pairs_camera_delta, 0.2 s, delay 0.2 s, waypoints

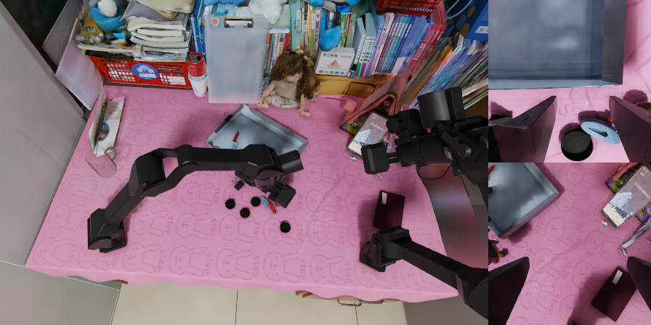R 332 -21 652, -15 2 99, 97 -21 15, 86. L 69 85 879, 12 34 93, 80 52 -29, 45. Camera 830, 2 -50 -87

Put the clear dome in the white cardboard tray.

R: position x=+1 y=+0 z=+0 rotation rx=+0.2 ry=+0.1 rz=+0.3 | L: position x=+0 y=+6 z=+11 rotation rx=-0.2 ry=+0.2 rz=+0.1 grip=-28
